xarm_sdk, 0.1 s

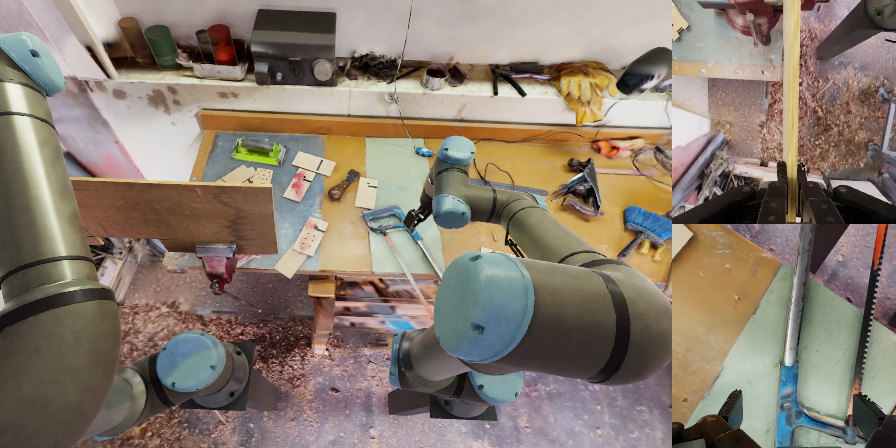R 417 -231 101, 0 0 -100, -53 85 0, 88. L 284 628 416, 0 6 -100, -100 -4 0, 8. Camera -111 29 963, 51 -1 -86, 3 -100 3
right.set_servo_cartesian([417.2, -231.1, 101.2, 179.9, 0.1, -147.7])
right.set_gripper_position(850)
left.set_servo_cartesian([283.5, 628.1, 416.4, -179.9, 3.6, -87.6])
left.set_gripper_position(82)

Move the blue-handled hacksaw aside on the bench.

right.set_servo_cartesian([416.0, -233.0, 46.8, 179.8, 0.0, -147.8])
right.set_gripper_position(598)
left.set_servo_cartesian([283.5, 628.2, 416.3, -179.9, 3.6, -87.6])
left.set_gripper_position(0)
